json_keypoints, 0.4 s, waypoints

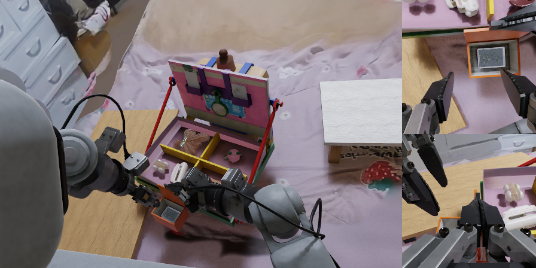R 363 106 216, 30 90 -33, 94 -33 -5, 5. L 326 154 208, 22 -6 -97, -35 -94 -2, 50. Camera 1 -193 860, 61 29 -74, 19 -96 -22
{"right": {"points": [326.9, -1.7, 254.6, 351.3, 110.1, 216.2, 374.6, 101.8, 214.9]}, "left": {"points": [299.7, 161.2, 325.1, 313.4, 120.9, 207.6, 337.8, 186.6, 208.8]}}

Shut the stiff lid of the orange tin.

{"right": {"points": [311.2, 3.9, 254.8, 343.7, 112.8, 215.0, 362.4, 106.0, 216.8]}, "left": {"points": [302.4, 210.5, 323.8, 317.1, 170.5, 206.4, 341.4, 235.5, 207.8]}}
